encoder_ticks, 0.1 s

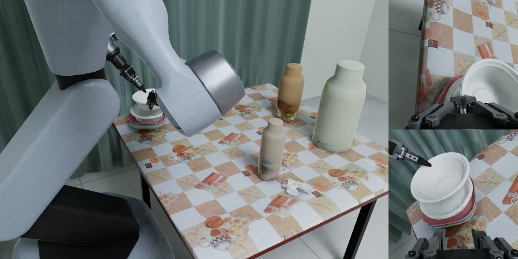R joints -38 43 -49 114 58 -29 0, 225 71 126, 9 73 -68, 80 -46 -38, 39. L joints 81 -1 20 -117 -98 -12 -5, 252 281 111, 49 -38 -79, 1 -90 43, 7. Camera -108 -840 620, 40 76 -51, 89 -46 0
1615,2534,1496,3347,2712,1716,2045,39,2970,2042,2273,717,934,1913,1989,7

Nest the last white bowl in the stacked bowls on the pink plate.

1615,2534,1496,3347,2712,1716,2045,40,2979,2004,2284,750,961,1906,1997,0
